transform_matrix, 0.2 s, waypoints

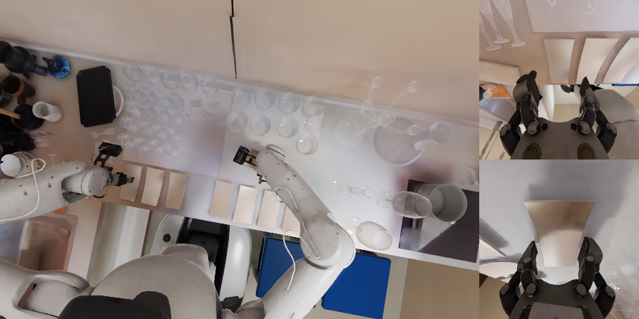R 437 -227 5, 0 0 -100, 96 -26 0, 84. L 284 309 103, 1 0 -100, -1 -100 0, 77. Camera 390 -136 1071, 5 1 -100, 18 -98 0
right matrix: 0.264 0.965 -0.002 0.437 0.965 -0.264 0.001 -0.227 0.001 -0.002 -1.000 0.005; gripper: 0.084
left matrix: 1.000 -0.006 0.006 0.284 -0.006 -1.000 -0.001 0.309 0.006 0.001 -1.000 0.103; gripper: 0.077

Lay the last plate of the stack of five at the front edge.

right matrix: 0.262 0.965 -0.002 0.437 0.965 -0.262 0.000 -0.228 0.000 -0.002 -1.000 0.004; gripper: 0.072
